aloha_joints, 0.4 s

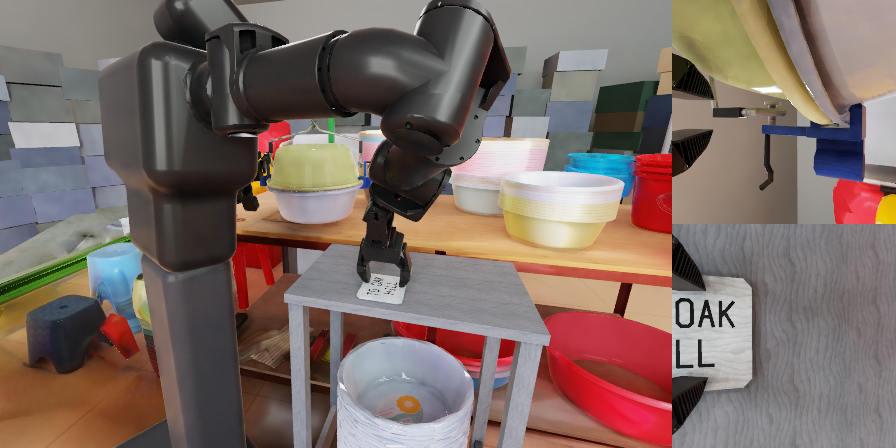R joints -93 -90 118 -136 -94 41 -26, 316 -279 9, 37 20 -91, 47 -88 0, 70. L joints -26 75 -68 -132 -157 17 -101, 410 355 264, 79 49 37, -53 85 1, 25. Camera -275 -706 360, 68 68 -28, 71 -71 0
[-0.460, 1.317, -1.184, -2.307, -2.735, 0.298, -1.759, 0.27, -1.626, -1.566, 2.059, -2.368, -1.643, 0.715, -0.446, 0.74]

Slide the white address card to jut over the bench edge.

[-0.460, 1.317, -1.184, -2.307, -2.735, 0.298, -1.759, 0.28, -1.685, -1.586, 2.002, -2.394, -1.742, 0.803, -0.471, 0.73]
